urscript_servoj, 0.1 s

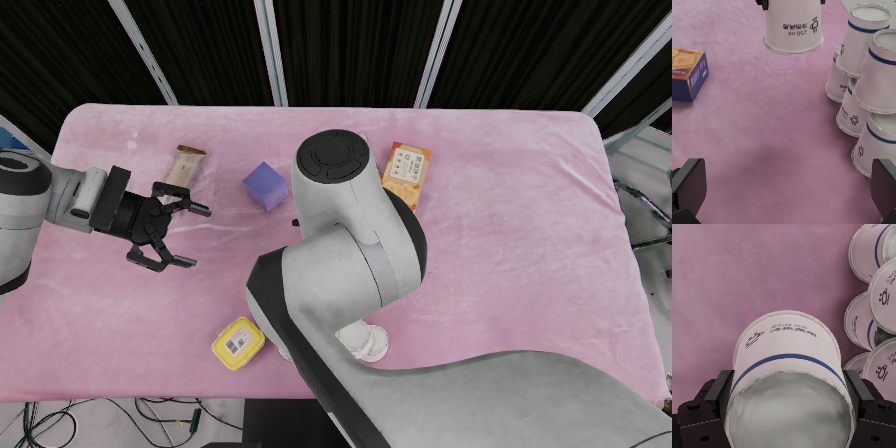R joints 12 -5 18 -136 3 129 71, 417 -15 218, -3 -1 -100, -100 -1 3, 54. L joints 1 12 20 -125 -52 92 100, 460 219 216, -13 -86 -50, -99 15 0, 85. Camera 233 -16 863, 37 0 -93, 1 -100 1
servoj([0.2018, -0.0953, 0.3075, -2.3691, 0.0500, 2.2496, 1.2455]) # right
rq_move(93) # right
servoj([0.0149, 0.2152, 0.3447, -2.1903, -0.9108, 1.6139, 1.7528]) # left
rq_move(0) # left

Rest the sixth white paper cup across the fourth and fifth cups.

servoj([0.2414, -0.3103, 0.3310, -2.4888, 0.1187, 2.1733, 1.2555]) # right
